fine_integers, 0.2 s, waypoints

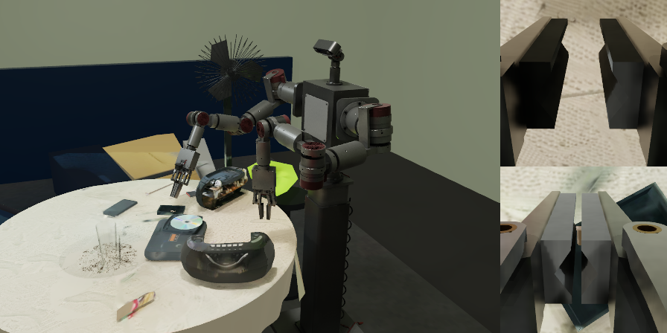R 634 -100 94, 45 28 -85, 57 -82 3, 3. L 354 245 109, -7 -8 -99, -82 58 1, 15. Camera 930 1682 870, -32 -88 -34, -94 34 0
63401,-10001,9449,-27542,-8798,-8078,267,35426,24490,10865,14025,-27027,567,1486

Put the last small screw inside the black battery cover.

64960,-11863,6986,-27558,-8239,-8433,0,35443,24490,10849,14028,-27031,568,1552
